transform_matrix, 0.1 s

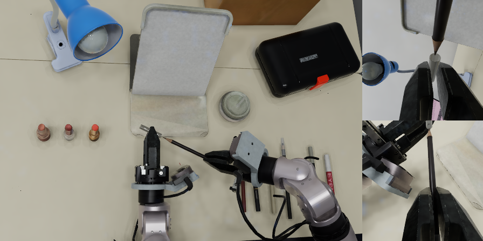R 304 -34 117, 29 76 -58, 91 -40 -7, 6. L 351 78 115, 97 2 23, 23 -6 -97, 9. Camera 142 206 874, 29 -23 -93, -2 -97 23
right matrix: 0.285 0.914 0.288 0.304 0.512 -0.399 0.761 -0.034 0.811 -0.069 -0.581 0.117; gripper: 0.006
left matrix: 0.010 0.230 0.973 0.351 -0.998 -0.058 0.024 0.078 0.063 -0.971 0.229 0.115; gripper: 0.009

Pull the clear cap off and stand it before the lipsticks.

right matrix: 0.281 0.915 0.291 0.302 0.509 -0.399 0.763 -0.037 0.813 -0.066 -0.578 0.119; gripper: 0.000
left matrix: 0.007 0.233 0.972 0.355 -0.997 -0.068 0.024 0.084 0.072 -0.970 0.232 0.117; gripper: 0.000
